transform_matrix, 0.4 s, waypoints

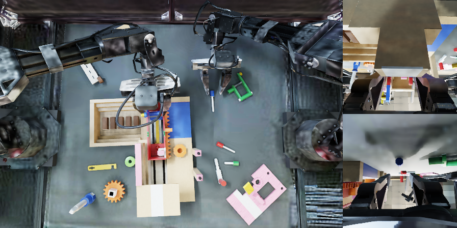R 165 -142 45, -87 -4 -50, 4 -100 1, 36. L 72 50 121, -69 -4 -72, 7 -100 -1, 44. Camera 0 1 699, 12 0 -99, 1 -100 0
right matrix: 0.498 0.043 -0.866 0.165 0.013 -0.999 -0.042 -0.142 -0.867 0.010 -0.498 0.045; gripper: 0.036
left matrix: 0.718 0.066 -0.693 0.072 0.056 -0.998 -0.038 0.050 -0.693 -0.012 -0.720 0.121; gripper: 0.044

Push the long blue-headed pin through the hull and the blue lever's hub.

right matrix: 0.497 0.043 -0.867 0.165 0.012 -0.999 -0.043 -0.142 -0.868 0.011 -0.497 0.044
left matrix: 0.716 0.066 -0.695 0.072 0.053 -0.998 -0.040 0.050 -0.696 -0.008 -0.718 0.117; gripper: 0.000
